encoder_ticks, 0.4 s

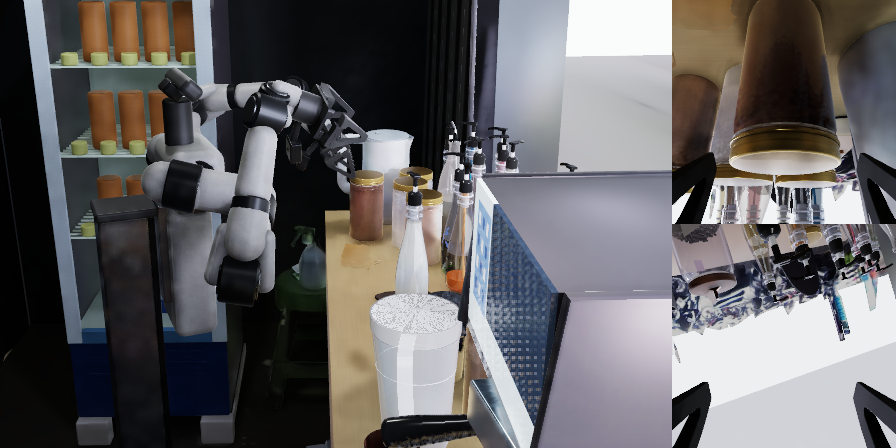R joints 14 68 111 -140 26 -48 -92, 279 -244 419, 93 3 -38, 9 95 30, 89. L joints 42 120 86 -116 -40 -61 -23, 463 220 186, 54 -19 -82, 35 94 1, 89. Camera -304 -1635 767, 34 87 -34, 93 -36 0
2212,2827,3315,452,2341,1505,999,89,2529,3411,3029,728,1591,1353,1785,89

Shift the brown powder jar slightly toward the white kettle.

2212,2827,3315,452,2341,1505,999,89,2526,3460,2943,717,1542,1444,1826,89
